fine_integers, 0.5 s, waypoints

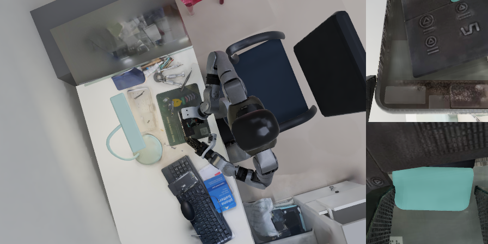R 181 -116 61, 56 10 -82, -21 -94 -26, 44. L 216 -48 78, 45 -84 -30, -28 19 -94, 71. Camera 242 -58 1486, -2 -5 -100, -92 40 0
18060,-11590,6068,-27991,4213,-8323,4386,21560,-4772,7758,-7625,22610,-17230,7097

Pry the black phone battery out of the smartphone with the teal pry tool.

16569,-12512,5322,-28956,1140,-8205,3042,21520,-4722,7651,-7622,22651,-17201,5542
